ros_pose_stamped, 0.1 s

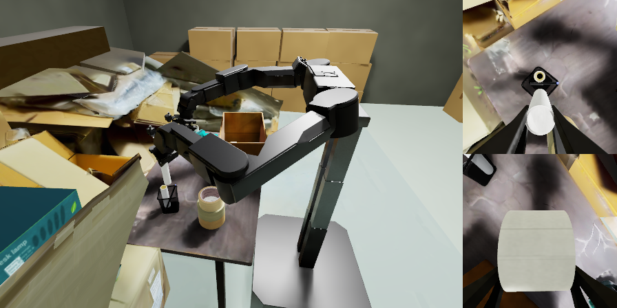R 593 -84 223, 20 26 -94, 78 -62 0, 68. L 570 195 263, 34 -22 -91, -55 -83 -1, 25. Camera 216 869 793, 11 -82 -56, -99 -14 0
right_pose: {position: {x: 0.5930, y: -0.0844, z: 0.2232}, orientation: {x: -0.889, y: -0.427, z: -0.150, w: 0.072}}
right_gripper: {position: 0.0679}
left_pose: {position: {x: 0.5697, y: 0.1948, z: 0.2634}, orientation: {x: 0.936, y: -0.284, z: 0.201, w: 0.058}}
left_gripper: {position: 0.0248}

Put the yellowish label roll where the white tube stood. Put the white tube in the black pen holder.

right_pose: {position: {x: 0.5987, y: -0.0815, z: 0.1972}, orientation: {x: -0.889, y: -0.425, z: -0.155, w: 0.074}}
right_gripper: {position: 0.0569}
left_pose: {position: {x: 0.5699, y: 0.1953, z: 0.2627}, orientation: {x: 0.936, y: -0.285, z: 0.200, w: 0.058}}
left_gripper: {position: 0.0138}
